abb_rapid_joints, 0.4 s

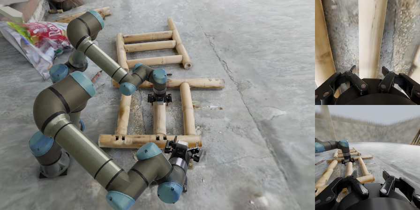R joints 44 -62 75 -61 -28 44, 657 -431 296, 43 84 -34, 89 -45 0, 88. L joints 52 -58 87 -113 -77 -121, 615 33 68, 4 25 -97, -99 14 -1, 88. Camera 445 -1007 1119, 10 70 -71, 99 -15 0
T_ROB_R: MoveAbsJ [43.6,-62.2,75.5,-60.6,-28.1,44.3], vmax, fine, tool0;
T_ROB_R: g_MoveTo 87.5;
T_ROB_L: MoveAbsJ [51.7,-58.2,87.5,-112.8,-77.2,-120.5], vmax, fine, tool0;
T_ROB_L: g_MoveTo 87.6;

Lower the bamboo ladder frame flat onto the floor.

T_ROB_R: g_MoveTo 87.6;
T_ROB_L: MoveAbsJ [51.5,-59.4,87.1,-111.3,-77.3,-120.7], vmax, fine, tool0;
